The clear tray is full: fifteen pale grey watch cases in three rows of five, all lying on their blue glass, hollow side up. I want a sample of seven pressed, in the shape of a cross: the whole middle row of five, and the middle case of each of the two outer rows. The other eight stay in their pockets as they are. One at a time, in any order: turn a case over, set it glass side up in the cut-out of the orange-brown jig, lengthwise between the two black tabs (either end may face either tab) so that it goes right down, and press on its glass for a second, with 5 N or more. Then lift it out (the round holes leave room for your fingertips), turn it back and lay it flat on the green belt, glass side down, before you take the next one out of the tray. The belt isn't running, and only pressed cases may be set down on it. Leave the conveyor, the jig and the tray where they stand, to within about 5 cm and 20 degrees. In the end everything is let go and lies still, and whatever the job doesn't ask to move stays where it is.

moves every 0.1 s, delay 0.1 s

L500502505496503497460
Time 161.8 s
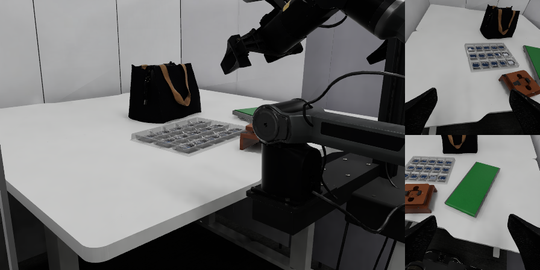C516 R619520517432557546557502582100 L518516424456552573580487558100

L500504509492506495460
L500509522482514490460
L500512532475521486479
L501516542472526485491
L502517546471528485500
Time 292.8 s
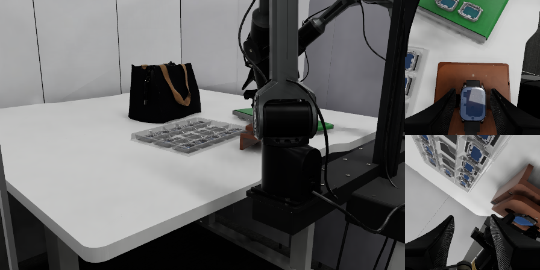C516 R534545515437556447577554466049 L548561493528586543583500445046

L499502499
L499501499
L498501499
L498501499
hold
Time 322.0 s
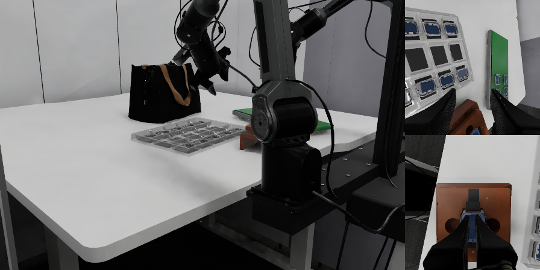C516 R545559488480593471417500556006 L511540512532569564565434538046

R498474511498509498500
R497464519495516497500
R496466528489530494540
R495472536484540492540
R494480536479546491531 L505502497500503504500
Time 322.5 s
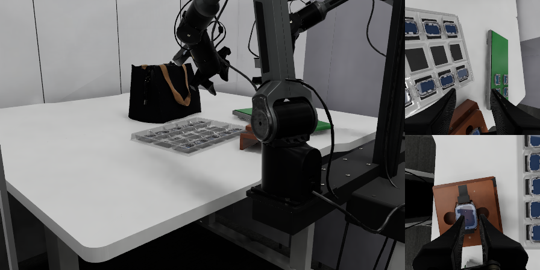C516 R544552496477593470435509576039 L511540512532569564565434538046

R493483533476547491511 L510504494500507508500
R492485527475546491500 L517507484500517520500
R493487523474546490500 L524506477500527530500
R493490519472545488500 L532503473501535536500
R494493516470544487500 L536502472502539537500
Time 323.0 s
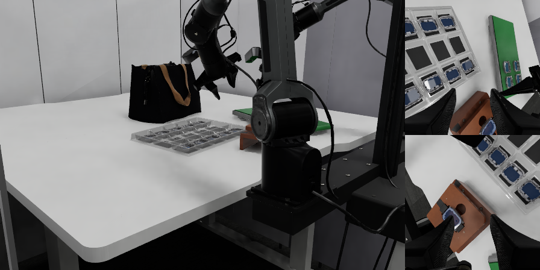C516 R540548508464585461497541591049 L517543505529578556587454519046

R495496511468543486500 L546502474503541534500
R495496508467542486500 L553503477504543531500
R494495505466540486500 L561508481505543526500
R493494504466540485500 L565512484506542522500
R493493503465539485500 L551520490505531515500
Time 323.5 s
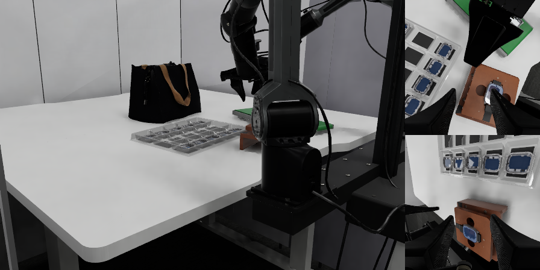C516 R537548512453574452553568551049 L539546495527586544592491461046

R493493502464538484500 L536525494505521510500
R492491503463537484500 L517524498503510505500
R492489504462536484500 L508522500502504502500
R493488505467529487500 L504512501
R495488505473523490500 L503505501
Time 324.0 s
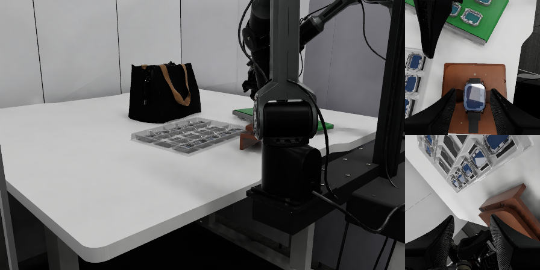C516 R534547515440562449578561483049 L547555493527587542583501444046

R498490502483513495500 L503502501
R500492499490506498500 L503501500
R501493498495501500500 L503501500
R501493498497499501500 L503501500
R501494499497499501500 L502501500
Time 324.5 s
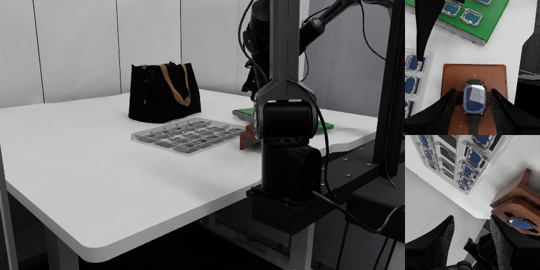C516 R533546515437558449577554466049 L548555493528586543583501444046

R501493499497499501500
R501494499
R500496499
R499497500
R499497500
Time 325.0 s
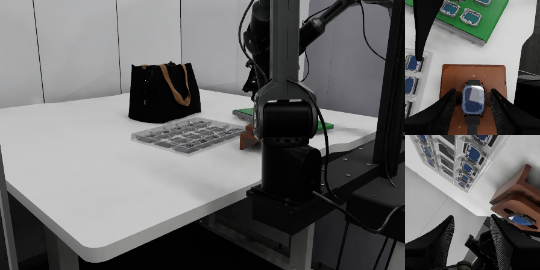C516 R534545515437557446578553465049 L548555493528586543583501444046

R499498501
R499498501
R499498501
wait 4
L500505500
L501510501
L501514501
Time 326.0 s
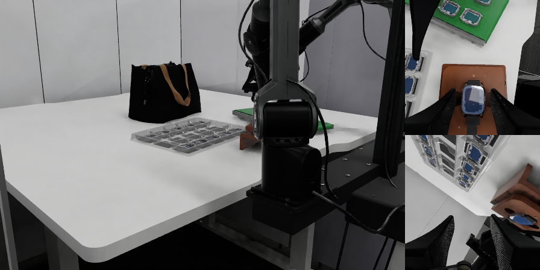C516 R534545515437556446577553465049 L548557493528586542583501445046

L500515501
L500511500
L500508500
L499504501
hold
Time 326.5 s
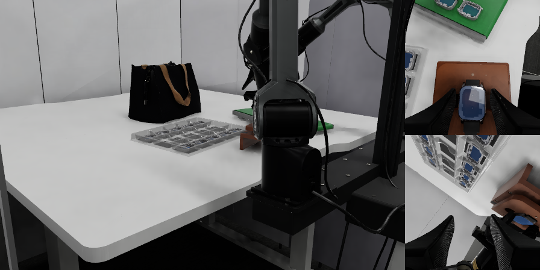C516 R534544515437556447577553465049 L548561493528586543583500444046

hold
hold
hold
R500498501497503499500 L499500500500500500485
R501496502493506498500 L499500500500500500485
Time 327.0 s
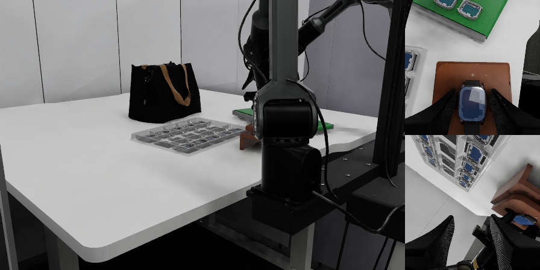C516 R534544515437556447577553465049 L548561493528586542583501444039

R503491505485514494500 L499495500500500500492
R506488507478519491500 L499491500500500500495
R505489505473522489500 L498480500499497498495
R502490503472522489500 L497468502498494496495
R498497498480515493500 L492466504494481487505
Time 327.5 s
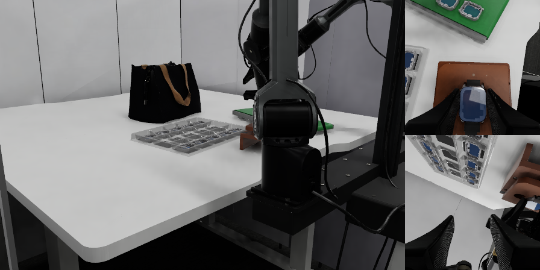C516 R534539518429549449569533435049 L548558493528586542584499446036

R495503495489508496500 L487470506489470479500
R497506495495503498500 L483477506486462472500
R499507497498501498500 L482481507485459470500
R500509497499501497500 L484484508485459468500
R501509497499501497500 L485486509485459467500
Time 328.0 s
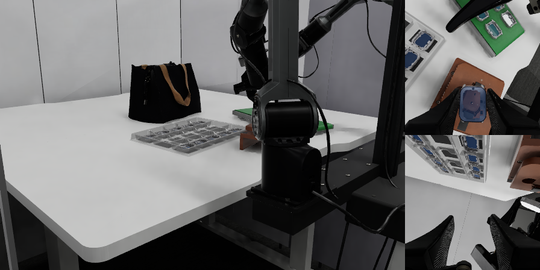C516 R533537518426545450564526428049 L542549496535584542593464494036

R501509497 L485489509484460466500
R501509497 L485490509484461465500
R501508498 L485491509484462464500
R501506499 L486491510484463463500
R500503500 L486492511484464462500
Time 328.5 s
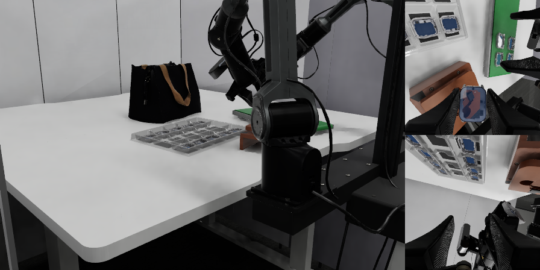C516 R533539518427546450564525428049 L535547500546575547555434551036

L486492511484465461500
L487492512484466460500
L487492513484467460500
L488492514484469459500
L488493515484469458500
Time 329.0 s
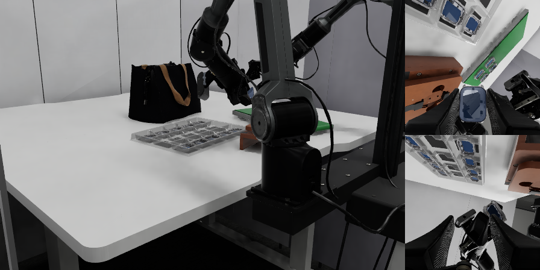C516 R533540518427546451564524427049 L529546506556560557480443580036

L490495518485471457500
L492497521485471456500
L499498520490480468500
L505499518495489480500
L505497511499496491500
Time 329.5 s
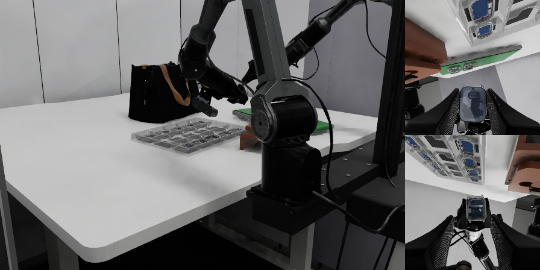C516 R533540518427546451564524427049 L526548512558546567437475573036

L506495506501500496500
L505494503
L504494502
L504494502
L504494502
L504495501
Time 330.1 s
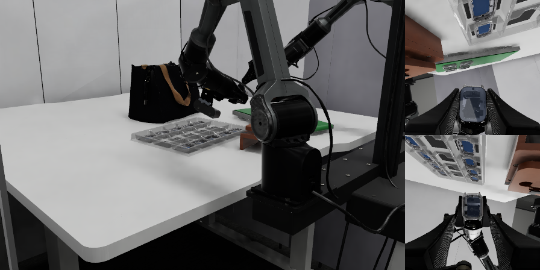C516 R533540518427546451564524427050 L526548514559545567435476572036

L503497500
L502498500
hold
hold
hold
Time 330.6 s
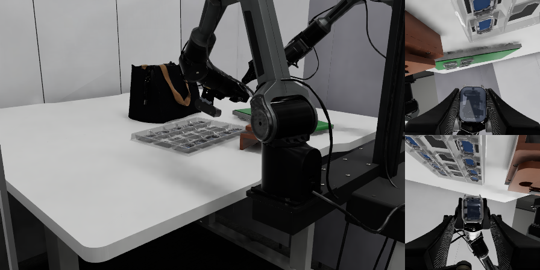C516 R533540518427546451564524427050 L527547514560544567436476573036

hold
R495501496499499501500
R489503492498499502500
R486505490
R484504490
R488503494
R491503496
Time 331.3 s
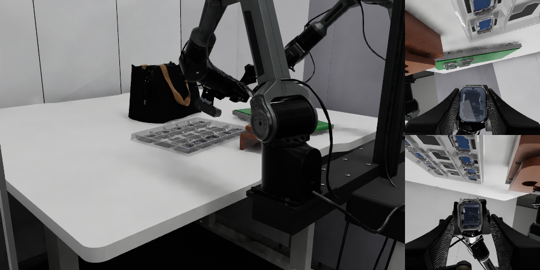C516 R529542513427545449565522427050 L527547514560544567436476573036

R495501499
R496499501
R497498502
R498498501
R498498501
R498498501
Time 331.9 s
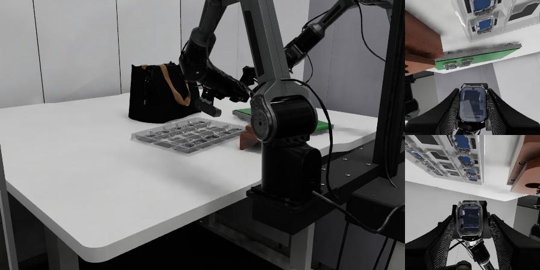C516 R528543513427545449564522427050 L527547514560544567436476573036

R498498501501499501481
R499499501501499501481
R500499500500500500490
R500500500500499500495
R500500500500499500495
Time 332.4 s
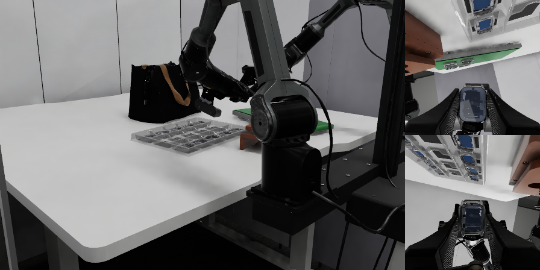C516 R528543513426545449564524427037 L527547514560544567436476573036

R501500500500499500495
R501500500500500500505
hold
hold
hold
L500500500500500500514
L500500499500500500509
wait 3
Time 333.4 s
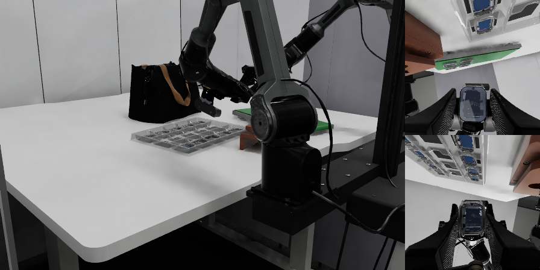C516 R528543514426545449564524427037 L527547514560544567436476573045

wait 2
R503498501 L498498497
R507496503 L495496494
R517494513506498499500 L486493488502503504500
R526493522511496498500 L477490484506506509500
R533498534524492496500 L468493489513513521500
R537504541533489493500 L464496497520520531500
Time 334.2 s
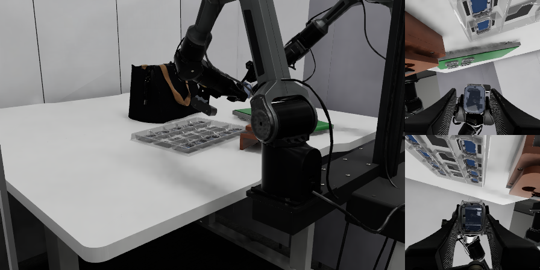C516 R534541519429551452568532434037 L522545510561544566441469575045

R537509544540487490500 L464500504525525538500
R534511549544487490500 L465507507525527539500
R532512551545486489500 L466511508525528539500
R530513552545486488500 L467511509524528539500
R529513553544485487500 L467511510524529539500
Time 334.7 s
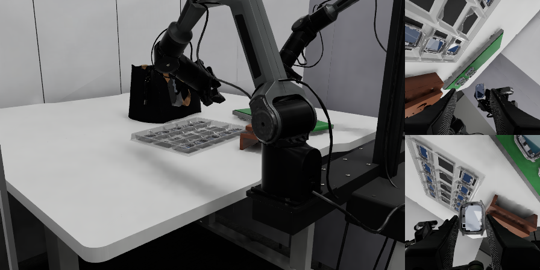C516 R550546534450582473586545475037 L509546514561550561495425566045

R528513553544484487500 L467511510524529539500
R526513552543482487500 L468512511523530539500
R525513550542480486500 L468513511523530539500
R526518548539478485500 L468514511522531539500
R525520547537477484500 L467514511522531539500
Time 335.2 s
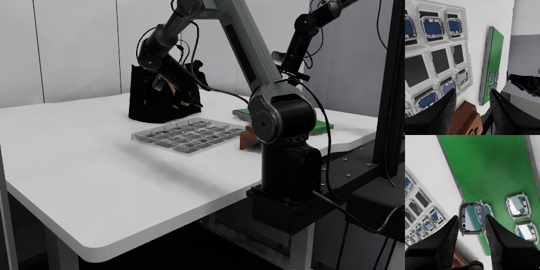C516 R564553553472595513594525522037 L498550520558560555556422527045

R520524541531479486500 L467515511522532538500
R515528534525481488500 L467515512521532538500
R507531521515487494500 L467516513520532538500
R500531511508493498500 L466517513520532539500
R496526504503497502500 L465519514519532539500
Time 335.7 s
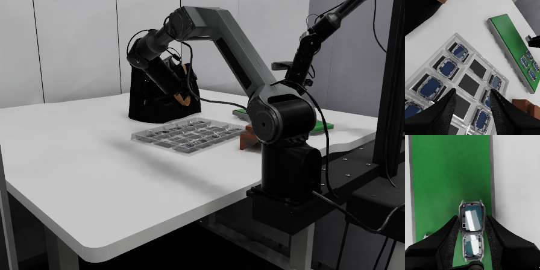C516 R571564565483592536588498547037 L487556526550570551587458473045

R495521502 L464522515519531539500
R495512501 L472526511514526530500
R495506501 L479530507510521523500
R496503501 L488527501505513513500
R497502501 L493522498502507506500
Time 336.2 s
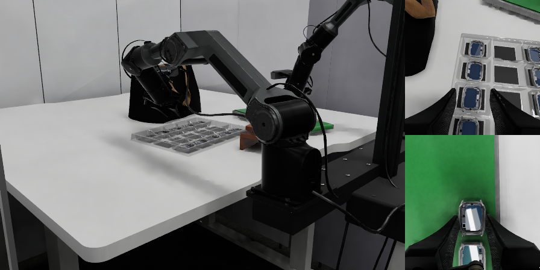C516 R571569565482591537588498548037 L479567531542576549578497437045

R497502501 L494512498501502503500
R497501500 L493505499
R498501500 L493502500
L492501500
L493501500
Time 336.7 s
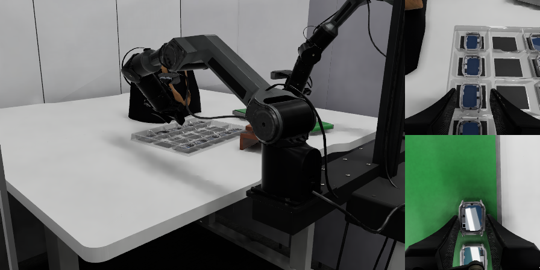C516 R570569565480591537588500548037 L479570530543576548576498435045

L493501500
L494500501
L495499501
L496498500
L497498501
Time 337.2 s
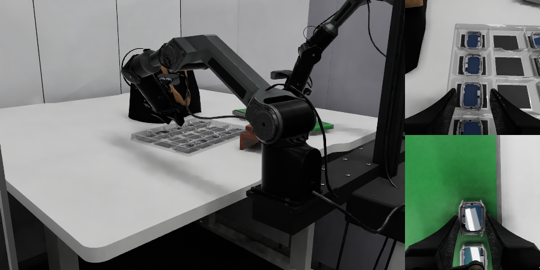C516 R570569565480591537588500548037 L479570530543576548576499435045

L499498501
hold
hold
hold
R499500500500500500514 L501504500
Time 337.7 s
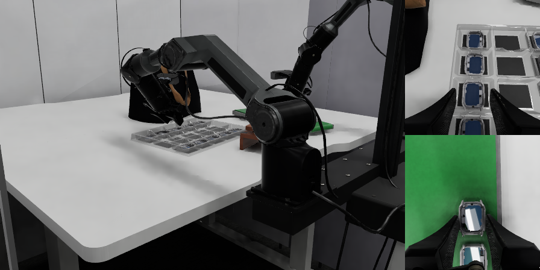C516 R570569565480591537588500548037 L478570530542576549576499436045

R499499500500500500508 L501509500
R500492500 L501513500
R500484500 L502517499
R500477500 L502517499
R500472501 L503516499
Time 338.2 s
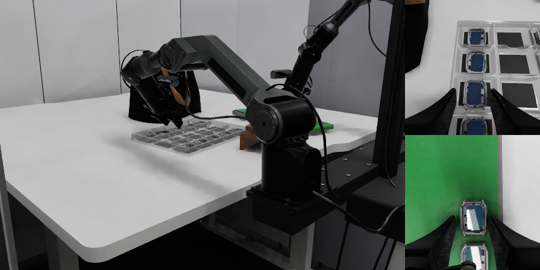C516 R570567565479591536587500549045 L478573530541577549576501436045

R500474501 L503511500
R500477501 L502508501
R500484500 L502506501
R500489500 L502505501
R499492500 L502505500
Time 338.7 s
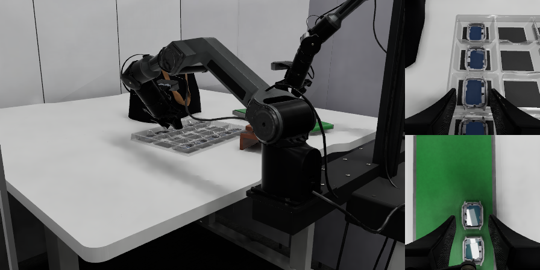C516 R570562565480591536588500548045 L478575530541577549576501435045

R499493500 L502504500
R499493500 L502505500
R499493500 L503505501
R499494500 L502504500
R499497500 L501503500
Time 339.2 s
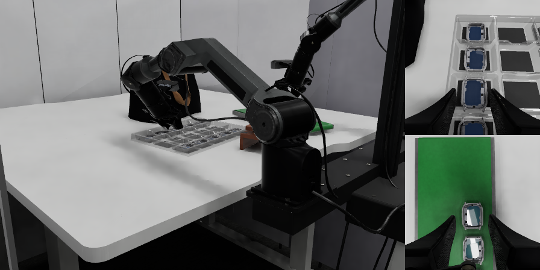C516 R570560565480591537588500548045 L478575530542577549576500435045

L500502500
hold
hold
R495499497497502502505 L500502500500500500495
R490498494495504503505 L500503500500500500495
R475494484487510509500 L500502500500500500488
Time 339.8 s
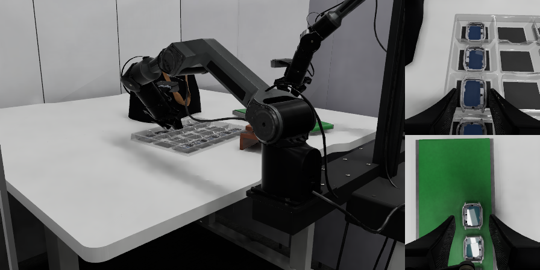C516 R569559565479591536589502546049 L478577530542577549577499436040

R463492475480514513500 L500499500500500500490
R453491468472517517500 L500493500500500500494
R450491464467518518500 L501489500500500500494
R450490464464518518500 L501478499500498499494
R450490464463517517500 L500467499499496498504
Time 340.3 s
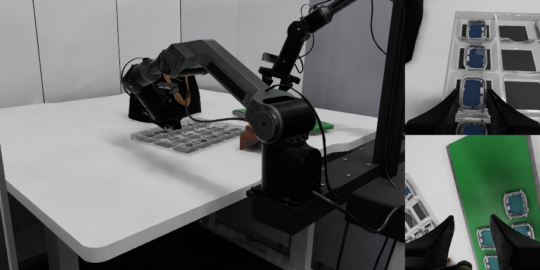C516 R551553555463592510592535518049 L478576530542577549577499436037

R450489465461515517500 L504460496495485487500
R451489466460513517500 L509458492491475477500
R451488467460512518500 L513463490488468469500
R451487468459511518500 L514467489487466466500
R449487468459510518500 L513471491486465465500
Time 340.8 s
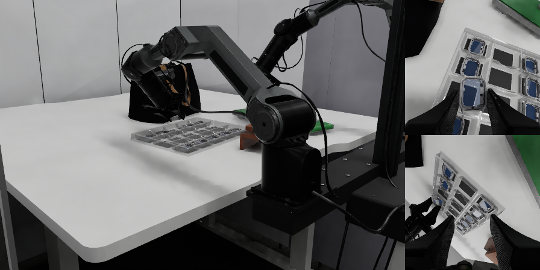C516 R530548542439575475579556475049 L482565527546571552588468465037

R447488467459510517500 L512472492486465465500
R449492469464508515500 L513473493486465464500
R450495469469507513500 L513474493486465464500
R463500474481503508500 L513475493486466463500
R475503481490501504500 L513476493485467463500
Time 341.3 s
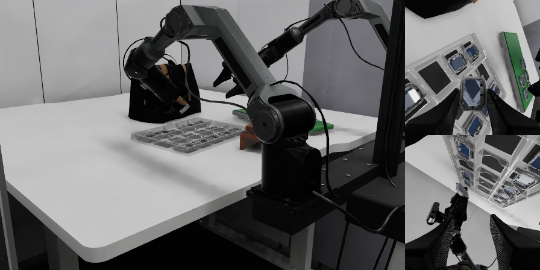C516 R509545531422544456562551440049 L487558524550562561566428519037

R488504490496500502500 L513477493485468462500
R495504496 L513477494485468462500
R498504498 L514478494485468462500
R499504499 L514479495485469462500
R499504499 L515480496486470461500
